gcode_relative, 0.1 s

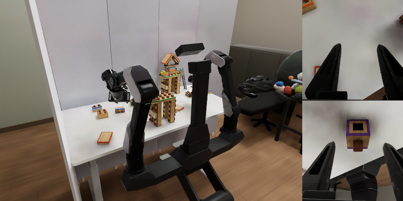R 234 -275 53, -19 20 -96, -76 -65 2, 62. L 242 286 189, 61 -37 -71, -52 -86 0, 50. Camera -638 602 613, 79 -45 -41, -49 -87 0

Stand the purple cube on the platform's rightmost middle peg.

T1 G91 G1 X-1.7 Y1.8 Z-0.6 A-3.0 B-2.3 C0.3 S63.8
T2 G91 G1 X0.0 Y0.0 Z0.0 A0.0 B0.0 C0.0 S51.6
